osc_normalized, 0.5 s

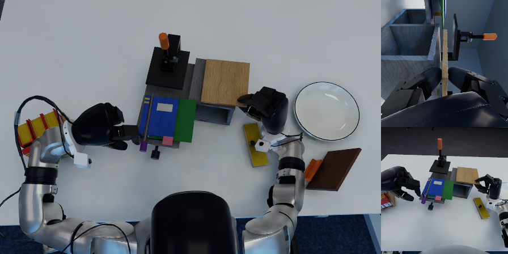R 344 -133 137, 53 85 -3, 2 3 100, 7, tips -11 78 126, -11 93 124, -49 43 59. L 228 132 163, -3 -57 -82, 6 -82 57, 29, tips 8 63 126, 9 100 133, 46 40 57. Camera 1 0 849, 36 -1 -93, -2 -100 0

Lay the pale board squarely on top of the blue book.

[-0.259, 0.205, 0.187, 0.007, -0.032, 0.240, 1.00, 0.000, 0.000, 0.000, 0.000, 0.000, 0.000, 0.000, 0.000, 0.000, -0.029, 0.040, 0.028, -0.203, 0.008, 0.202, 0.29, 0.000, 0.000, 0.000, 0.000, 0.000, 0.000, 0.000, 0.000, 0.000]
